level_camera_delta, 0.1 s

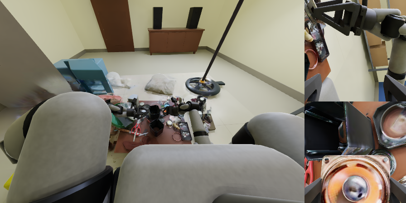R 119 587 443, -56 73 39, 83 51 22, 63. L -41 488 364, 98 19 11, 21 -94 -25, 62. Base. Camera 737, 0 72 70, 100 0 0

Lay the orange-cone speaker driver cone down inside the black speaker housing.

R494491494497502516459 L500500500500500500501 B500500500
